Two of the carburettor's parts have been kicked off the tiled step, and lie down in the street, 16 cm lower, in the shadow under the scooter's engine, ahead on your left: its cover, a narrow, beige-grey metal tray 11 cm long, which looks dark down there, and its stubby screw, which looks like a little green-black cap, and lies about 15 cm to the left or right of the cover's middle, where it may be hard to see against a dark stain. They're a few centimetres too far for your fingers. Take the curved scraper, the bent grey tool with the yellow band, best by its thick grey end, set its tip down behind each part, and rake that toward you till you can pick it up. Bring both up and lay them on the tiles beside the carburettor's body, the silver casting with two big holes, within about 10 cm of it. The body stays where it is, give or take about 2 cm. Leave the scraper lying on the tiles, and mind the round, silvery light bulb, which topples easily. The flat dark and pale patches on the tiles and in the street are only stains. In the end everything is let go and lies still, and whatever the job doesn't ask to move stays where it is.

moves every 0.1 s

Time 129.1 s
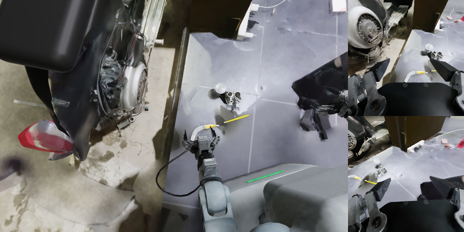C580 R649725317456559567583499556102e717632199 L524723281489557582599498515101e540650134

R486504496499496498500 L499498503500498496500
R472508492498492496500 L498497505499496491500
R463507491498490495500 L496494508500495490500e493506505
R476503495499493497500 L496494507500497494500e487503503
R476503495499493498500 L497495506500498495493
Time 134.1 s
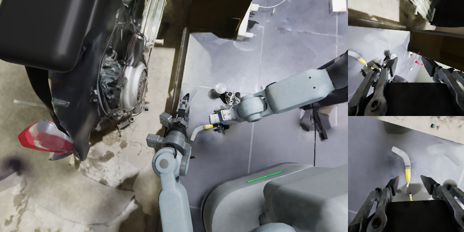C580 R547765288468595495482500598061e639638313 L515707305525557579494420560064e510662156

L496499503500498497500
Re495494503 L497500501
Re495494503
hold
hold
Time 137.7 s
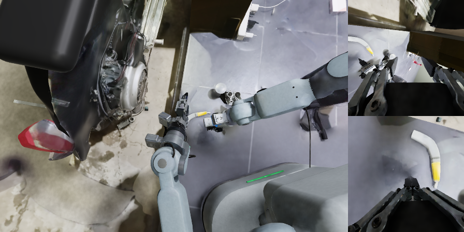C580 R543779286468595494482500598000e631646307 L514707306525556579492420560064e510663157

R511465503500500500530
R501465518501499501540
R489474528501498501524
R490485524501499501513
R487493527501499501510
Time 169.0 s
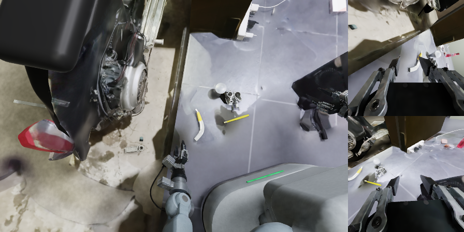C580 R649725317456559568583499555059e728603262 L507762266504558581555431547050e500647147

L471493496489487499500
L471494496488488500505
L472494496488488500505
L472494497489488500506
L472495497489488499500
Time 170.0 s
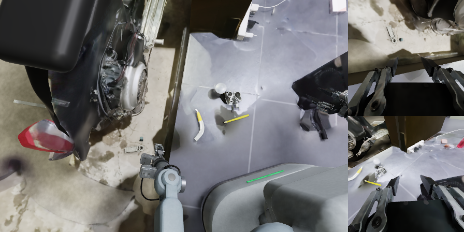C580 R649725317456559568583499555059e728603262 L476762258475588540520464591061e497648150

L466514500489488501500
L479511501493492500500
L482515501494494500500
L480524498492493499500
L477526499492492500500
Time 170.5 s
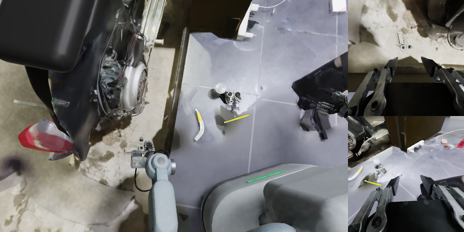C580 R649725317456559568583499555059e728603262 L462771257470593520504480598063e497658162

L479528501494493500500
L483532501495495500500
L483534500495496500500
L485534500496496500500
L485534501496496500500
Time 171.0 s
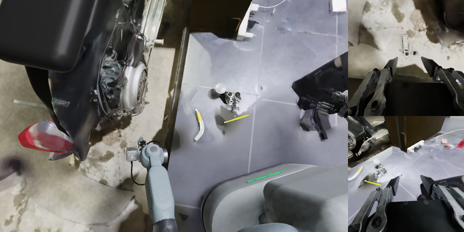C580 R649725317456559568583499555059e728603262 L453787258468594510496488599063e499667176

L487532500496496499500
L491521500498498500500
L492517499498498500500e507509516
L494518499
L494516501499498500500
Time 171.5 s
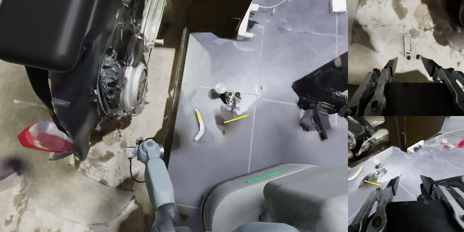C580 R649725317456559568583499555059e728603262 L450797259468595506492491599063e502672186

L493512499
L496510500499499500500
L497508500498499499500
L498508501
L498507501
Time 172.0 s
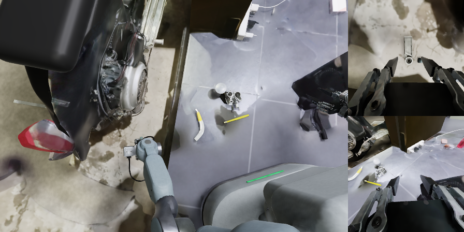C580 R649725317456559568583499555059e728603262 L447802259468595504491493599063e502674192

L498508499499499500500
L498507500
L499504501
hold
hold
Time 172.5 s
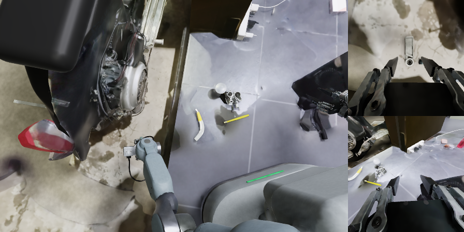C580 R649725317456559568583499555059e728603262 L446804259468595503490494599063e503674196

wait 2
L497512502500499501500
L494521503500499503500
L495522500499498503500
L496513496
L495510497499499500494
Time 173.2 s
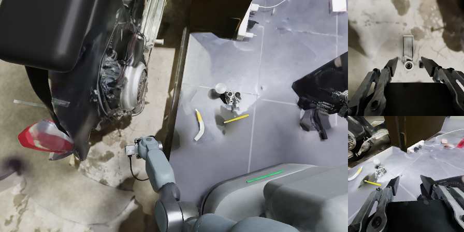C580 R649725317456559568583499555059e728603262 L444812260465594502488493599063e505676205

L494510498499500500494
L496510499
L497509498
L497508498
L497508498
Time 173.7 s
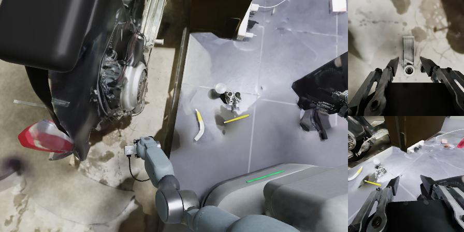C580 R649725317456559568583499555059e728603262 L443816260465594502489494599058e505676212

L497507499
L497507498
L498504498
L500502497500499500460
L500501498500500500460
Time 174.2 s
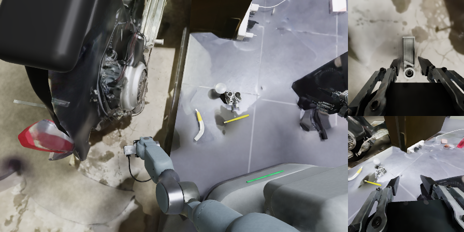C580 R649725317456559568583499555059e728603262 L442819260465594502488494599047e506675219

L500500499500500500460
L501499499500500500470e501501500
L500499499500500500470
L501499500500499500470e501500503
Le500499505
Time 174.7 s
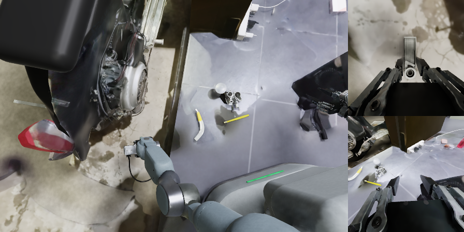C580 R649725317456559568583499555059e728603262 L442818260465594502488494599031e506676216

Le500499505
Le500499505
Le500499505
Le500499505
L506483499500501500490
L507479499
L512466504502504500490
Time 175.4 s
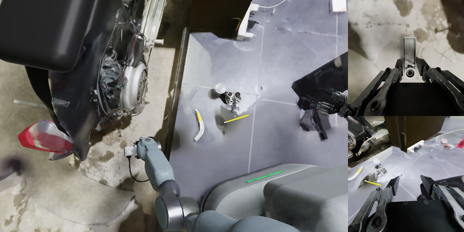C580 R649725317456559568583499555059e728603262 L444812258465594501489495599031e505676204

L519455505501505500490
L521447505502506500490
L525447506503507500490
L524447504502507500490
L526449501501507500490e500487461
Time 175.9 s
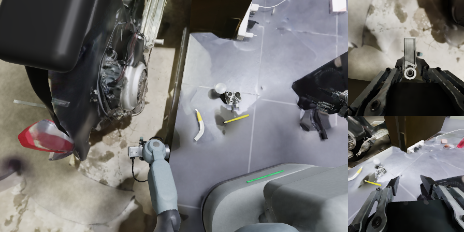C580 R649725317456559568583499555059e728603262 L454787257465594504498495600031e501670179

L525448502502507500490e501487465
L528450502502507499490
L527450503501507500490
L535455508501508500490
L540460512501508500490
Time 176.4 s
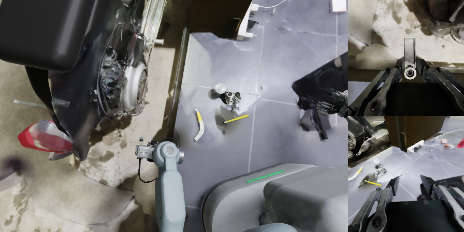C580 R649725317456559568583499555059e728603262 L469763258466594509510495599031e501664166

L539472515501508500490
L536482516501507500490
L534487514500506499490
L535491518501505499490
L534495520501505500490e512513510
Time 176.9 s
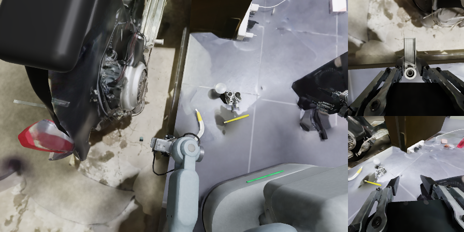C580 R649725317456559568583499555059e728603262 L486756265466593512521494598031e503665167

L536498520501506499490
L522499513501504499490
L520500512500503500490
L526501515500504500490
L536502520500505499490
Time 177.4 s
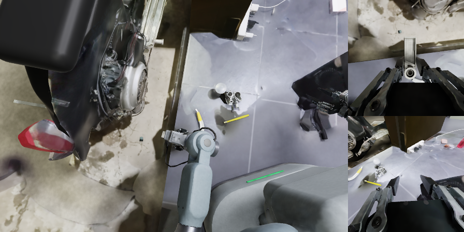C580 R649725317456559568583499555059e728603262 L498755271468593515527494596031e507670172

L520501512
L521502513500503499490
L525503515500504500490
L535503519500505499490e521514515
L521502511500503500490e516510508
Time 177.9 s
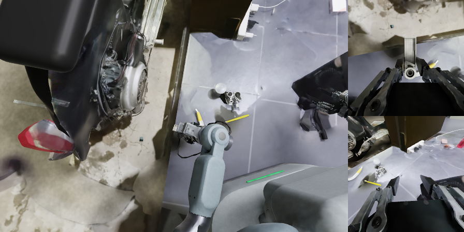C580 R649725317456559568583499555059e728603262 L512756279469594517534494594031e514676179

L521502511500503500490
L525502515500504500490
L535502519500505499490
L520501511500503500490
L520502512500503500490e515507510
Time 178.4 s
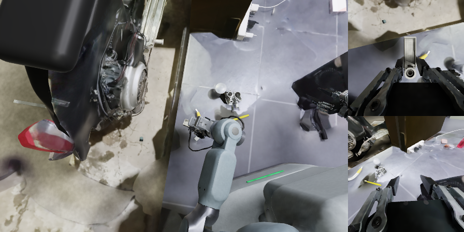C580 R649725317456559568583499555059e728603262 L523757285470594519538493592031e519679184

L525503515500504500490e519508514
L535503519500505499490
L520502511499503500490
L520501511500503500490
L526502515500504500490
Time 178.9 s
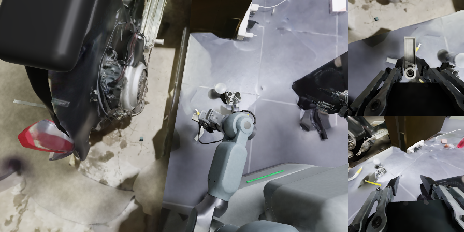C580 R649725317456559568583499555059e728603262 L534757291471593521543494590031e526683190

L535502518500505499490
L520502512500504500490
L519504511500504500490
L525505515500504501490e504502522
L534505520500505500490e506502528
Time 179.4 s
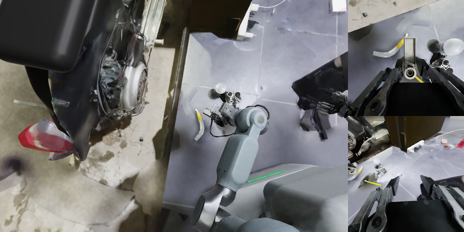C580 R649725317456559568583499555059e728603262 L549759299473593523550493586031e532684200

L528513519500505500490
L525521516499504500490
L520523512499503501490
L513515509e497499518
L506515505e490498516
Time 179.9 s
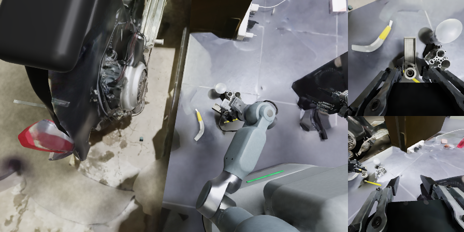C580 R649725317456559568583499555059e728603262 L560767306474594524554494584031e535685209

L501516506
L502517504500502500490
L503514503
L502511503e492498512
L502508503e490497514
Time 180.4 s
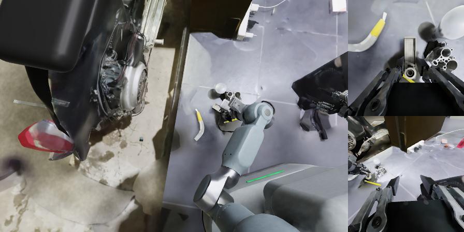C580 R649725317456559568583499555059e728603262 L561774307475594524555493583031e533684214

L499506504
L501507503
L502508502
L502507503e493497512
L501504502e492497511
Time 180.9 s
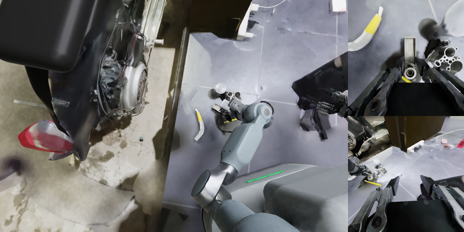C580 R649725317456559568583499555059e728603262 L562778308475594524555493583031e531684217

L498500503
L500500502
hold
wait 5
L500500500500501500518
L500500500500501500518
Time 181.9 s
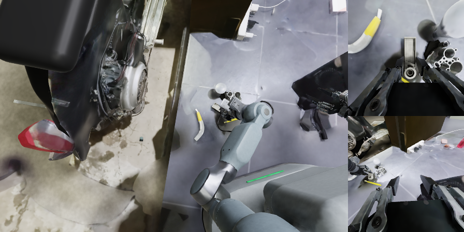C580 R649725317456559568583499555059e728603262 L561778308475594525556494583037e530683218

L500500500500500500515
L499500500500500500505
hold
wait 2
L504478496
L507457493
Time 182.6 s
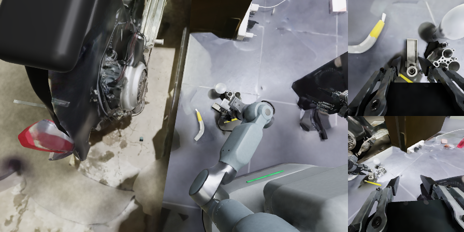C580 R649725317456559568583499555059e728603262 L561772307474594524556495583047e528683217

L497455490501499499500
L482464484501497499500
L469482482500495500500
L470493485500495499500
L467499485500495500500e478494484
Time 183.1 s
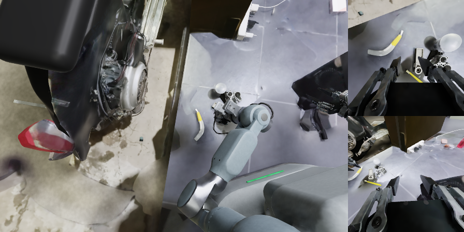C580 R649725317456559568583499555059e728603262 L550760300473594523550494586047e519682209

L466499485500495500500
L468498486500496500500
L468498486500496500500
L468499485500495500500
L467499485500495500500
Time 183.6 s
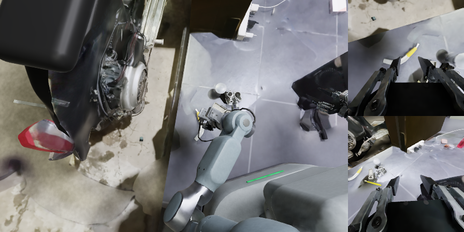C580 R649725317456559568583499555059e728603262 L533760293471593521544494590047e509678201

L467499485500495500500e489494478
L466499485500495500500e491493478
L467499485500495500500
L466499485500496500500
L467499485500496500500
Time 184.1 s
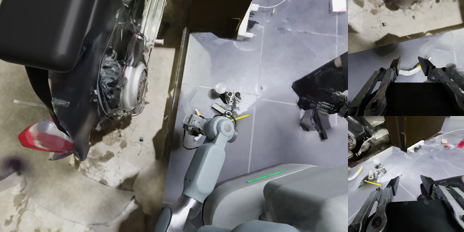C580 R649725317456559568583499555059e728603262 L515759286470593519536493593047e502673191

L466499485499495500500
L467499485500495500500
L465499486500495500500
L466500484499495500500
L465499486500496501500
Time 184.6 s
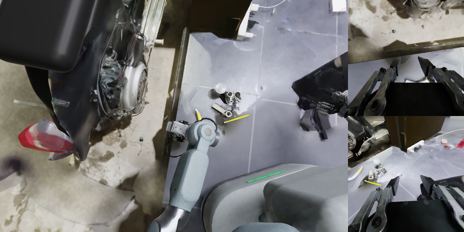C580 R649725317456559568583499555059e728603262 L498758280468594516529494596047e494667184

L466502485500496500505
L466505485500495500505
L464506485499495501500
L466512485499495500500
L467516488499496500500
